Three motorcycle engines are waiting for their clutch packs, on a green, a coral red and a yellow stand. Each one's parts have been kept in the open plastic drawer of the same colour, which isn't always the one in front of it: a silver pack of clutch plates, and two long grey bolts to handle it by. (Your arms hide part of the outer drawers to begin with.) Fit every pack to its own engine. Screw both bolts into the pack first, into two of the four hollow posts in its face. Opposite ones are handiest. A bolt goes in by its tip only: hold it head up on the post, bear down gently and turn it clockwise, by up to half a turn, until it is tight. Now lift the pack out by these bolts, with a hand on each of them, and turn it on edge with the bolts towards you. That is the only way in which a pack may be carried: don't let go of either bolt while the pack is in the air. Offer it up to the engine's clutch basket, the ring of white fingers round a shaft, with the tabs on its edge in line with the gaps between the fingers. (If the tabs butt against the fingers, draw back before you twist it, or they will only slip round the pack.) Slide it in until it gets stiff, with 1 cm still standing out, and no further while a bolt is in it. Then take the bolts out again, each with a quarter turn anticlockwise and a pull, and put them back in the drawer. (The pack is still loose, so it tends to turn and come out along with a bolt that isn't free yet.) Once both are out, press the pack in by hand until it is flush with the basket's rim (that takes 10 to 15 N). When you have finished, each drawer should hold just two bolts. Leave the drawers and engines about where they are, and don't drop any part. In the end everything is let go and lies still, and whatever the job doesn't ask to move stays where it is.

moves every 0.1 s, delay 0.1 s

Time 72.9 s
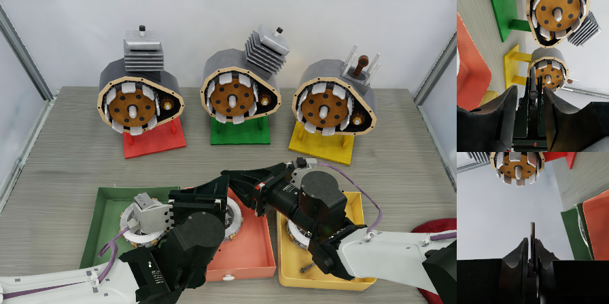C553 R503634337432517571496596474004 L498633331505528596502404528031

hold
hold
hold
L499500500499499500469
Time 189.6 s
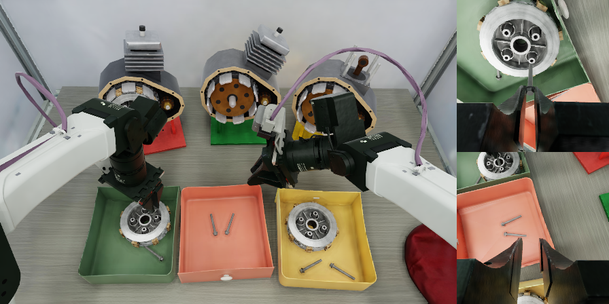C553 R514634337414546521523501597018 L461652330485599505550503586009

L500507500499500496491
L499509499499500497491
L499510498
L499510499
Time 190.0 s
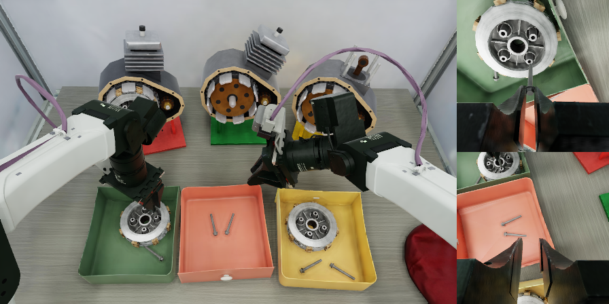C553 R514634337414546521523501597018 L461653331487599505550502587009

L500511499
L500510500
L500511499
L499512499
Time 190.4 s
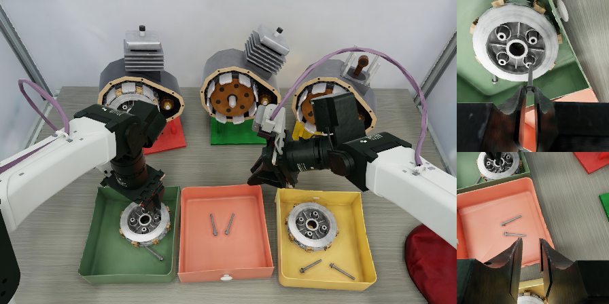C553 R514634337414546521524501597018 L461655331487599505550502587009

L500513499
L501513499500508498491
L502512497500515498491
L502510497499514498491
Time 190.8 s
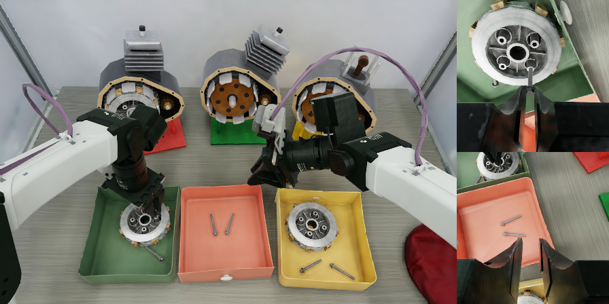C553 R514634337414546521524500597018 L461657330487599505553502585009

L503510496499517498491
L502510495499520498491
L502511494499524499491
L501510493499526499491
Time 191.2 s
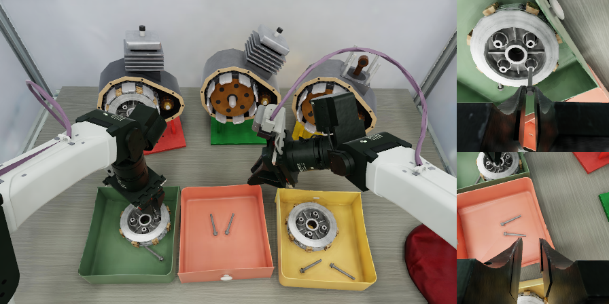C553 R514634337414546521524500597018 L461657330489599508564501577009

L501510492498527499491
L501510491498528500491
L502510490497529500491
L502510489497529500491
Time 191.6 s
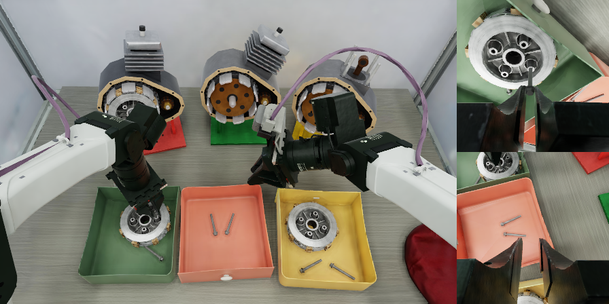C553 R514634337414546521524500597018 L461657330491599512581500559009

L502510487497529500491
L501510486496529500491
L501510486496523500491
L501510486495516500491
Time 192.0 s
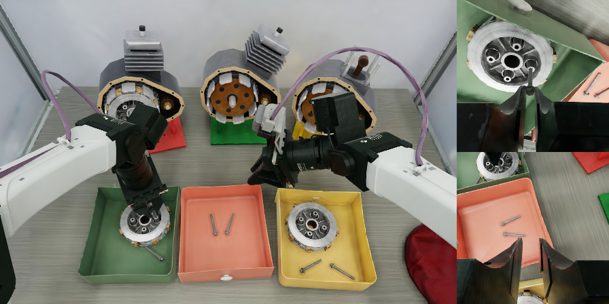C553 R514633337414546521524500597018 L461657330494599515592500539009

L501510486495510500491
L501510486495507500491
L501510486495505500491
L501510486495504500491
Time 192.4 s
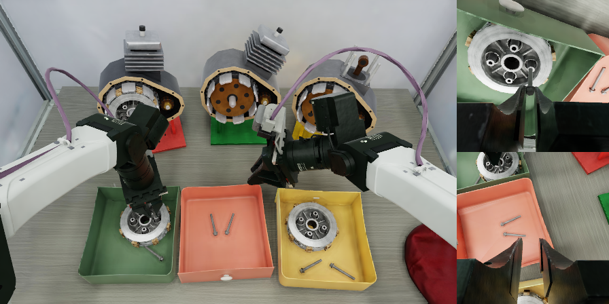C553 R514633337414546521524500597018 L462657330494599515594500534009

L501510486495504500491
L501509486495504500491
L500510486495504500491
L501509486495503500491
L500510486495503500491
L501509487495503500491
